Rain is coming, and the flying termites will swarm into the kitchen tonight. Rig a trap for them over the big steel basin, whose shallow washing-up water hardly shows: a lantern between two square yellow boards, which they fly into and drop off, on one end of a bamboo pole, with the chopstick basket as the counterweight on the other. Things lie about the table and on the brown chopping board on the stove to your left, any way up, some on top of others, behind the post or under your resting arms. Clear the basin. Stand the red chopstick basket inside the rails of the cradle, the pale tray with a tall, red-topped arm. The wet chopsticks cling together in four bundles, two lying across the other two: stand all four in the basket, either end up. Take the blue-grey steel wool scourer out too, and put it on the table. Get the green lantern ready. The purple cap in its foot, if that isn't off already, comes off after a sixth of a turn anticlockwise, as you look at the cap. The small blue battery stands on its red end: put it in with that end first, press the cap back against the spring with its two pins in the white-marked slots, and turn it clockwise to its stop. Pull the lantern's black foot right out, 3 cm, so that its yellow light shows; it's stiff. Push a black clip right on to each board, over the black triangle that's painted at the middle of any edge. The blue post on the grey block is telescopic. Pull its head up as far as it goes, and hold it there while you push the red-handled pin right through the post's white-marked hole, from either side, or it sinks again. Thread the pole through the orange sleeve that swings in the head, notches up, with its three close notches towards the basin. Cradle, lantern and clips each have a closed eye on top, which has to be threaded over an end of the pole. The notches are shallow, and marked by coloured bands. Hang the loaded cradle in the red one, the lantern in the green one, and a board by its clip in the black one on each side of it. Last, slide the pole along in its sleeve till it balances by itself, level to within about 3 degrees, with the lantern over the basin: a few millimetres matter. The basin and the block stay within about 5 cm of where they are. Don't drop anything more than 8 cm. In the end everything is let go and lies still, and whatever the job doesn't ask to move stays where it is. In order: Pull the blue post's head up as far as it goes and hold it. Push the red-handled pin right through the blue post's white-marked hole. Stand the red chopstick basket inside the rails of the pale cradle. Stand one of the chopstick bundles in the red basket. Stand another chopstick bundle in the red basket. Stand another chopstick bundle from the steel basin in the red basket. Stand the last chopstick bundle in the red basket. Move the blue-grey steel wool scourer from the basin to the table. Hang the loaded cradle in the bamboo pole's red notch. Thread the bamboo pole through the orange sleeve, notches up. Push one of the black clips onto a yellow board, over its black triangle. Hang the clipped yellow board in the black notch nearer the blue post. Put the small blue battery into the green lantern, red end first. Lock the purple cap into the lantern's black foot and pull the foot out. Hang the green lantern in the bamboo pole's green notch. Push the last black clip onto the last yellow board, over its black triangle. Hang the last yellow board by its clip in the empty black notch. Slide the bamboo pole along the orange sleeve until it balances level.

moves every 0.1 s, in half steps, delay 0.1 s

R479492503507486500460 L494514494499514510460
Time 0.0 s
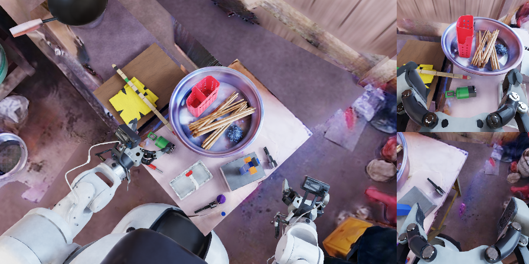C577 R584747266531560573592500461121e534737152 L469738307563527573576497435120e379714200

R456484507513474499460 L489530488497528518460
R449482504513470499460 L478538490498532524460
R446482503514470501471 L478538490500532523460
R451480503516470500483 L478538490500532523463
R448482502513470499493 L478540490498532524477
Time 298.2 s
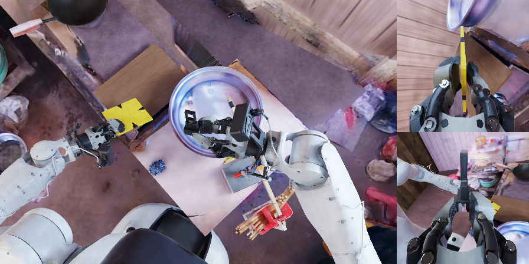C577 R498667291404506526527525593020e587673201 L441756316585530544499583444006e356697227

L558420476470514485495
L557420474470514485495
L557420474470514485495
L558420476471514486495e491476537
L556420477471514486495e492476542
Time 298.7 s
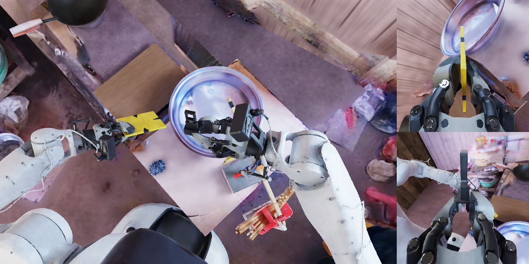C577 R498667291404506526527525593020e587673201 L453740309592531525501561421006e353692233

L557424474470516485495
L557424474470514485495
L558422476470514485495
L557422474470514485495
L556424473469514486495e501464562
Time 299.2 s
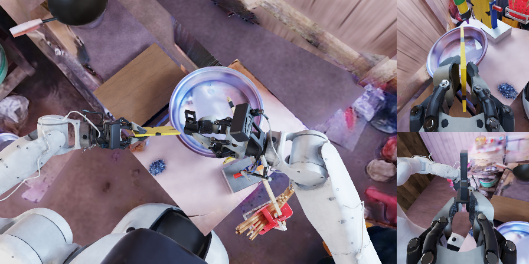C577 R498667291404506526527525593020e587673201 L466724302597525504496533406006e353687244

L557426470469514486495e501452571
L557432470470514487495
L555432471470514487495
L554430469467516487495
L554432469467514487495e527416584
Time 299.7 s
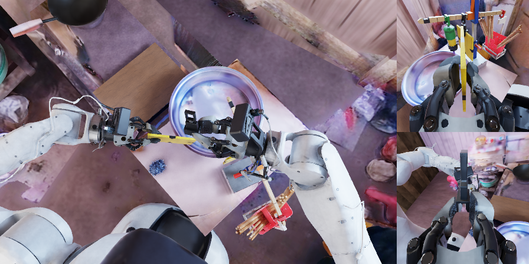C577 R498667291404506526527525593020e587673201 L479707295598512486486502401006e355675260

L552434470468514488495e542384593
L552432470469514490495
L554430469469514490495
L537428481477510492495e542430541
L526426492487506494495e525446520
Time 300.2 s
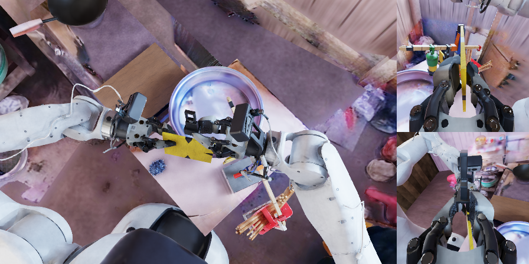C577 R498667291404505526527525593020e587673201 L489692290597498476476477406006e363658275

L512454500
L506478499
L502494496
L503496498
L503494498
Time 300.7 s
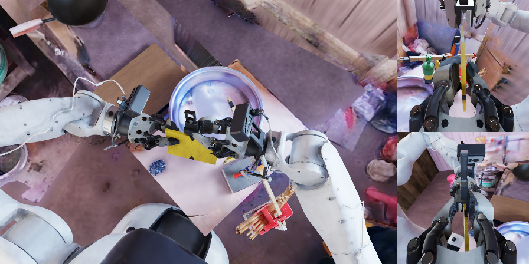C577 R498667291404506526527525593020e587673201 L491685290596496474474474407006e366652278

L503494498
L503494498
L502496499
hold
hold
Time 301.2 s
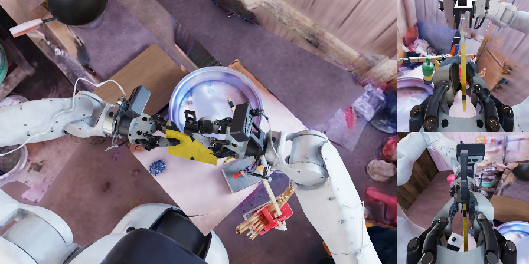C577 R498667291404505526527525593020e587673201 L492684289596495474474474407006e366651278

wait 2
R501506497500500504490
R502512496502500508490
R502512496501500506490
R502510499501500506490
R501510497502500508490
R502512496501500506490e495536496
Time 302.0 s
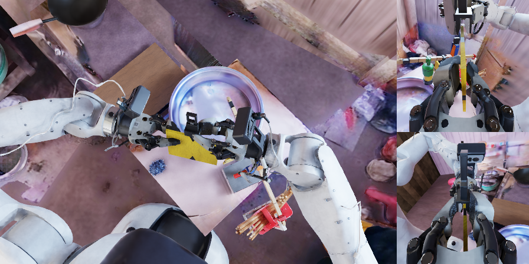C577 R498670291403499526525525594020e586677201 L492684289596495474474474407006e366652278

R502512496501500506490e495540496
R503510498502500511490
R501510497501500509490
R500506500
hold
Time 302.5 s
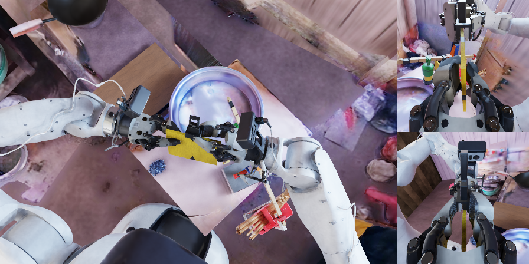C577 R499672290404493526524526594020e586683200 L492684289596495474474474407006e366652278

hold
hold
R501508497
R500514496
R500518496
R500518496
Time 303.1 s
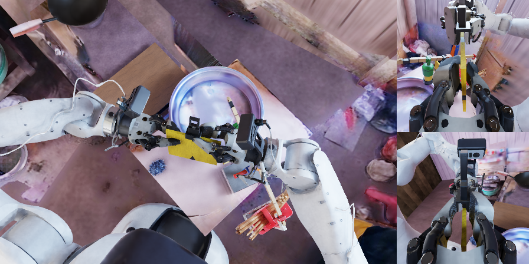C577 R498673290404493526524525594020e586685199 L492684289596495474474474407006e366652278

R500516496
R500516496e495524496
R500520496e494526497
R500522496
R498520497
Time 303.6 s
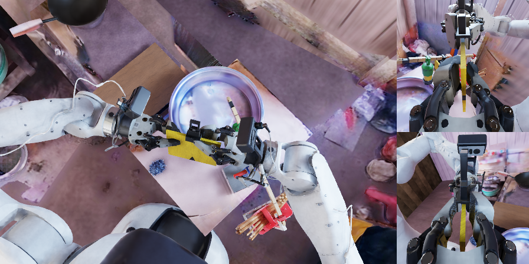C577 R498677289404492526524525594020e585688198 L492684289596495474474475407006e366652278

R501512497
R501508497
R500506500
R500506500
R500506500
R500506500
R500506500
R500506500
R500504500
R500504500
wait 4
R500502500500500500519
R500502500500500500519
R500500500500500500516
